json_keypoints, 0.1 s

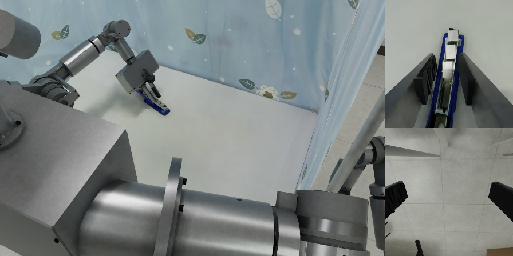R 336 -544 106, -3 -1 -100, 100 -2 -3, 96. L 606 152 50, -8 -57 -82, -99 14 0, 24. Camera -243 -385 1065, 58 26 -77, 41 -91 0
{"right": {"points": [340.3, -542.9, 225.9, 278.3, -542.9, 107.9, 394.2, -545.5, 104.0]}, "left": {"points": [615.5, 219.8, 148.3, 584.4, 154.9, 49.8, 627.7, 148.9, 49.8]}}

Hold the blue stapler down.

{"left": {"points": [615.5, 219.8, 148.3, 584.4, 154.8, 49.8, 627.6, 148.8, 49.8]}}
